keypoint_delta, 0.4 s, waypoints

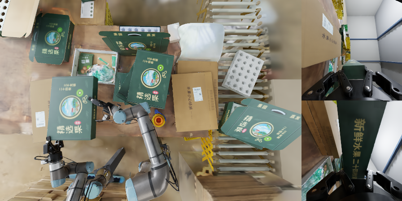R -419 821 85, -88 1 47, 0 -100 1, 64. L -682 824 -177, -21 2 98, 0 -100 2, 64. Camera 1225, 0 100 9, 100 0 0

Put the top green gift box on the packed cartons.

R371542404494461487494539486 L410541390451539483451461484
